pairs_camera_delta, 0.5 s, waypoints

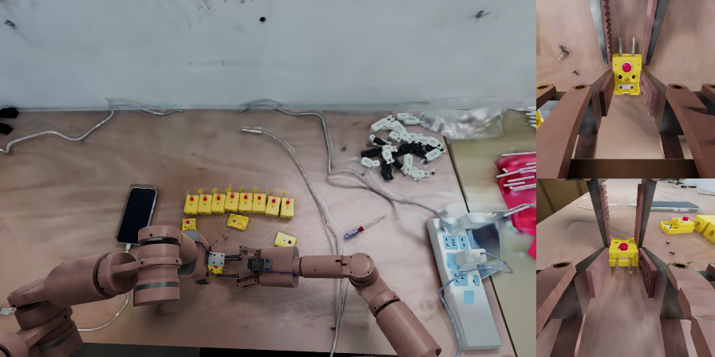R -109 219 750, -91 12 40, 6 -92 40, 32. L -142 215 743, 5 40 92, -3 92 -40, 29. Camera 787, -4 -40 -92

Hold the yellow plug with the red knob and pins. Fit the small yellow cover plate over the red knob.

R: position x=+0 y=+0 z=+0 rotation rx=+0.1 ry=+0.0 rz=-0.1 grip=-8 | L: position x=+0 y=+1 z=+3 rotation rx=+0.0 ry=+0.0 rz=+0.2 grip=-10
